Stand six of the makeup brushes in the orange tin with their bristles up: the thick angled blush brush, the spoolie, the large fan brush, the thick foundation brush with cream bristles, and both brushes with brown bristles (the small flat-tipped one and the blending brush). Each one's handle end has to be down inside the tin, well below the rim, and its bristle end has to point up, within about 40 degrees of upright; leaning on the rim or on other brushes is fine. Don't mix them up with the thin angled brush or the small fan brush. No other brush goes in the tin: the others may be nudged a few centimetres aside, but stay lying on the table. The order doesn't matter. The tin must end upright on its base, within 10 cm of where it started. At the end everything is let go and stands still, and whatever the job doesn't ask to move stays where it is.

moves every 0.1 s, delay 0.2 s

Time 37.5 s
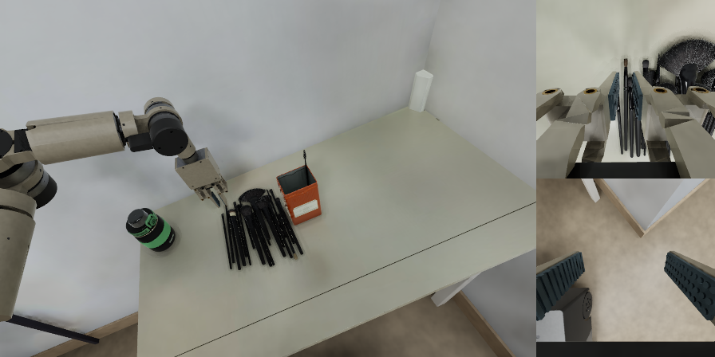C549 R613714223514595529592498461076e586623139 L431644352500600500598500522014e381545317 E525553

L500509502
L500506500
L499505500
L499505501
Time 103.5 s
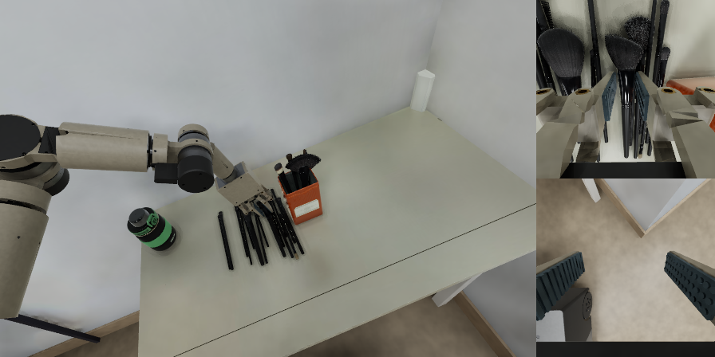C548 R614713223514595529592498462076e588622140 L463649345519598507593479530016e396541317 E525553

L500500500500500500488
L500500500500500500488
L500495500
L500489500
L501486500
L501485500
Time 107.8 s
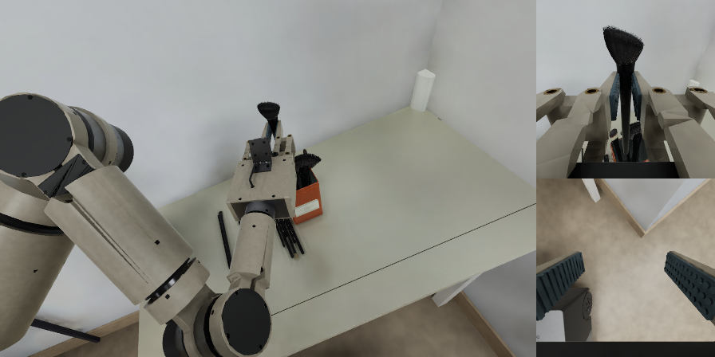C549 R614713223514595529592498462076e588622140 L486573340508514599600497492012e437530297 E525553

L506511507
L504507504
L503508502
L503512502
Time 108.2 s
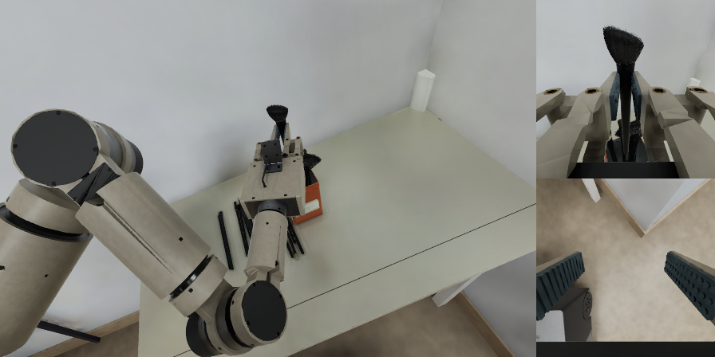C549 R614713223514595529592498462076e588622140 L489577343508514599600497492012e438535298 E525553

L502510501e500514503
L501510500e499515504
L500514500
L500515500
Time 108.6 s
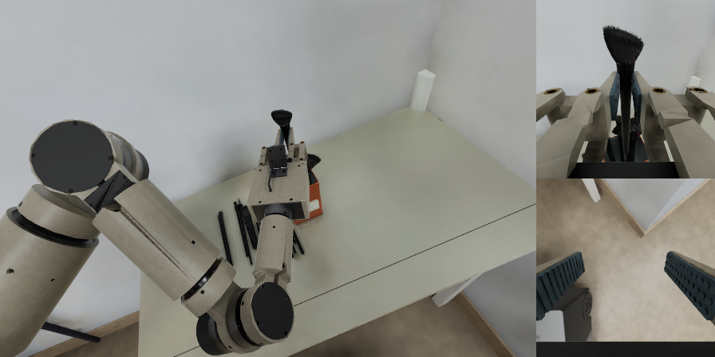C548 R614713223514595529592498462076e588622140 L490581344508514599600497492012e439539298 E525553

L500515499
L500514499
L500514499
L500514499e499518502
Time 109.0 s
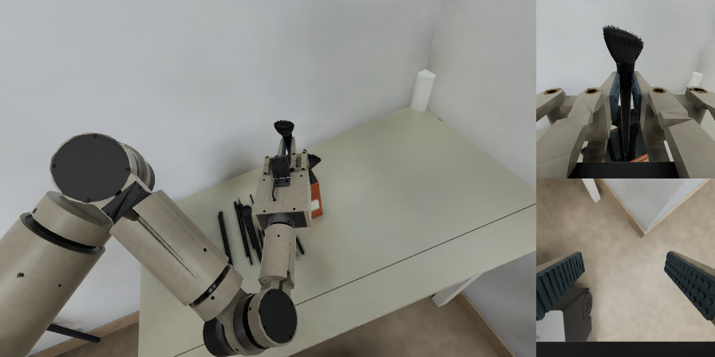C548 R614713223514595529592498462076e588622140 L490587344508514599600497492012e439544298 E525553

L500514500e498519503
L499515500
L500514499
L501514499
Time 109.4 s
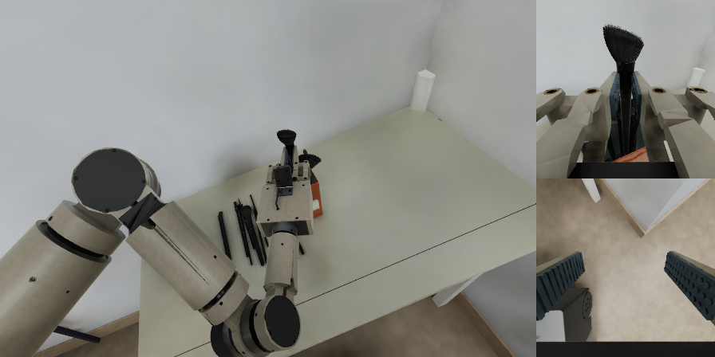C548 R614713223514595529592498462076e588622140 L490593343508514599600497492012e440550299 E525553

L500514500
L500514500e498518501
L500515499e497520501
L499516499
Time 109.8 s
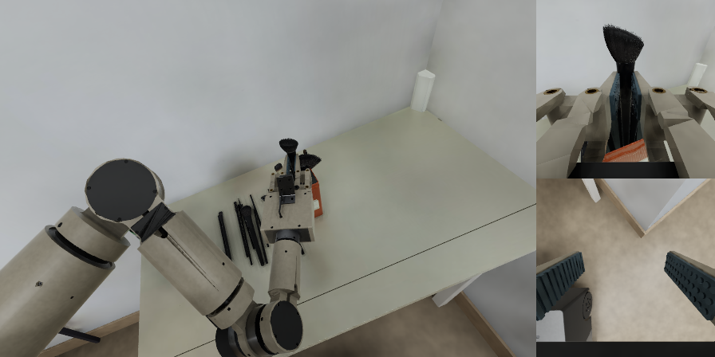C548 R614713223514595529592498462076e588622140 L490599343509514599600497492012e440554298 E525553

L500514499
L500513499
L500514499
L500514500e497518499
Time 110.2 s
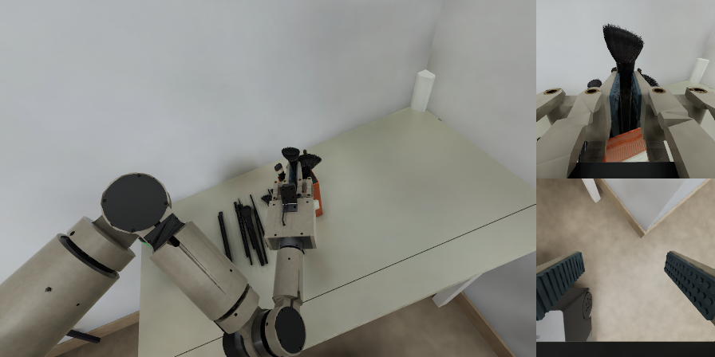C548 R614713223514595529592498462076e588622140 L490605343508514599600497492012e440561297 E525553

L500512500e495518500
L499511499
L500509499
L500505500500500500514
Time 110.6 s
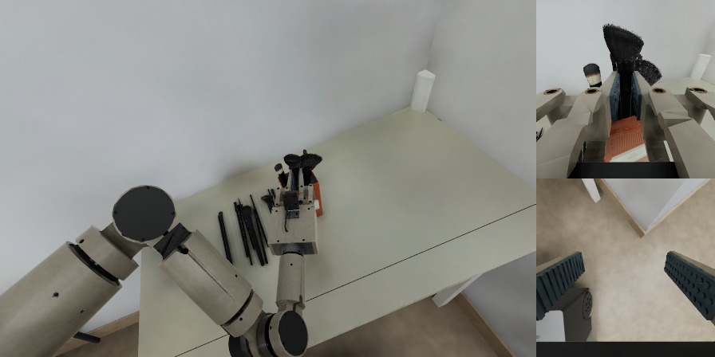C548 R614713223514595529592498462076e588622140 L490610343508514599600497492012e439566297 E525553

L500501500500500500511
L500500500500500500509
hold
hold
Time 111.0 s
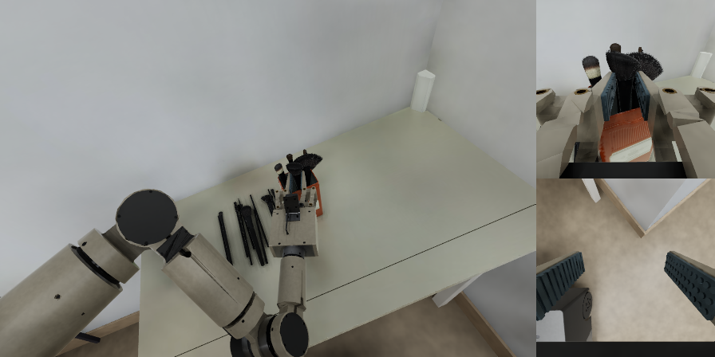C548 R614713223514595529592498462076e588622140 L490612343508514599600498492022e439568296 E525553

hold
L500498494
L500496489
L500496488e499507498
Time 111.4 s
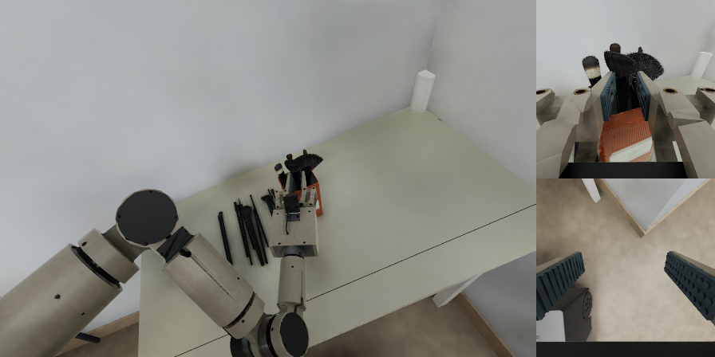C548 R614713223514595529592498462076e588622140 L490612342508514599600498492022e439568296 E525553

L500498492e497508499
L500497493
L501491492
L501492493
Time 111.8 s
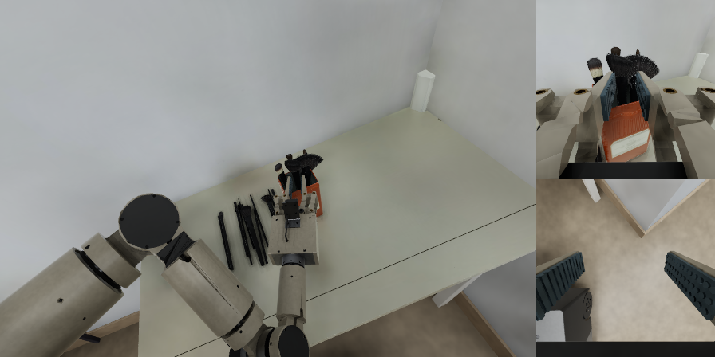C548 R614713223514595529592498462076e588622140 L490610338508514599600498492022e440569295 E525553

L502492494
L502490494
L502489493
L503488493
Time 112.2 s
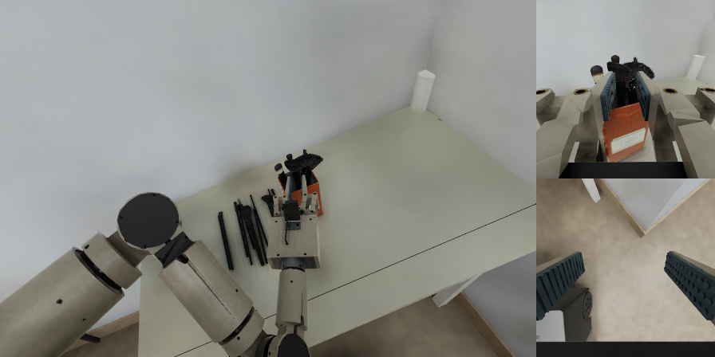C548 R614713223514595529592498462076e588622140 L490606335508514599600498492022e441568295 E525553

L503488493e501501499
L502490494e500502499
L500497497
hold
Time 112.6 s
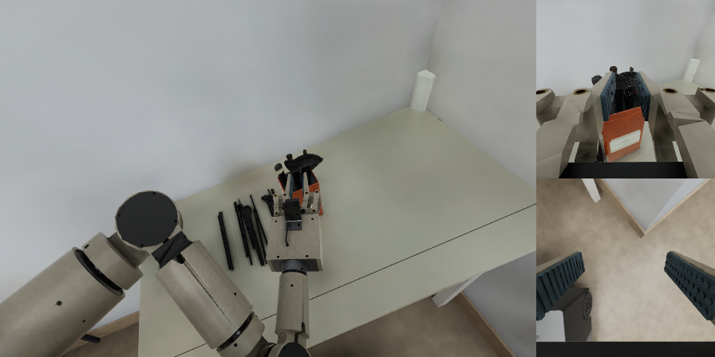C548 R614713223514595529592498462076e588622140 L491601332508514599600498492022e441567294 E525553

hold
hold
hold
hold
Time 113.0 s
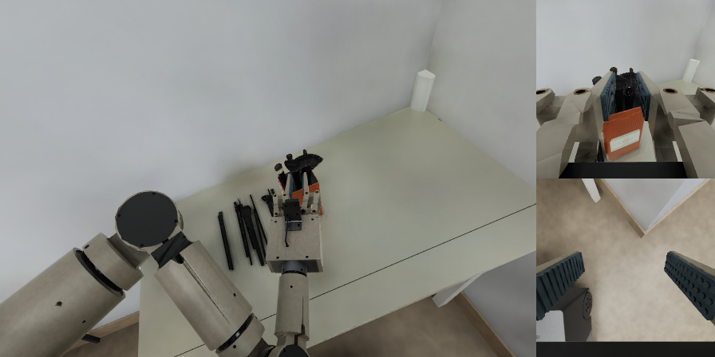C548 R614713223514595529592498462076e588622140 L491601332508514599600498492022e441567294 E525553

hold
hold
hold
hold
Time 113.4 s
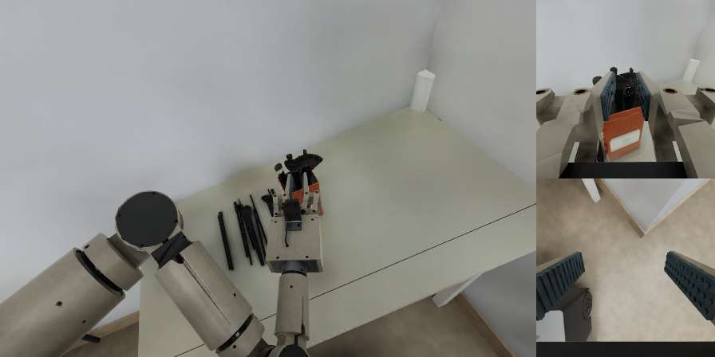C548 R614713223514595529592498462076e588622140 L491601332508514599600498492022e441567294 E525553

hold
hold
hold
hold
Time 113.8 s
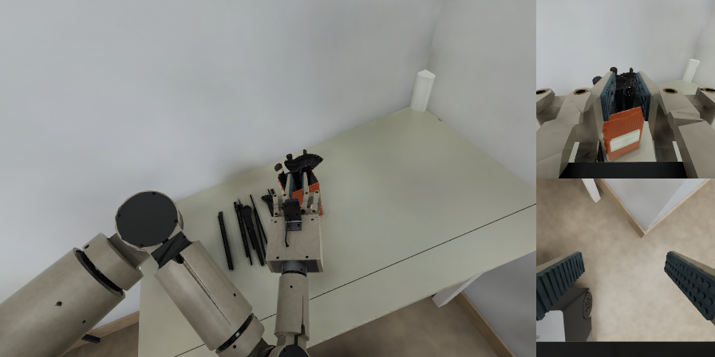C548 R614713223514595529592498462076e588622140 L491601332508514599600498492022e441567294 E525553

done
